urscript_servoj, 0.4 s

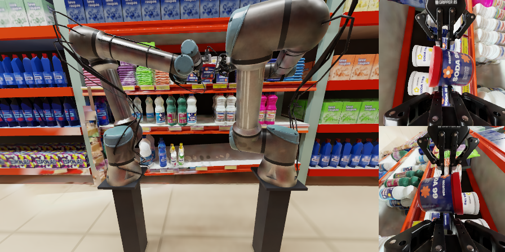R joints 67 -116 125 -165 -26 74, 469 -141 413, 72 67 -18, 21 5 98, 16. L joints 8 -101 116 -166 -22 -120, 436 -27 417, 96 -21 -18, -19 -4 -98, 15. Camera -559 14 277, 97 4 -25, 4 -100 -2
servoj([1.1696, -2.0161, 2.1873, -2.8843, -0.4515, 1.2891]) # right
rq_move(209) # right
servoj([0.1407, -1.7697, 2.0182, -2.9042, -0.3919, -2.1019]) # left
rq_move(211) # left

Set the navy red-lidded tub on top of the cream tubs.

servoj([1.1497, -2.0279, 1.8922, -2.5520, -0.4150, 1.2514]) # right
rq_move(211) # right
servoj([0.1320, -1.7933, 1.7296, -2.5595, -0.3823, -2.1452]) # left
rq_move(210) # left
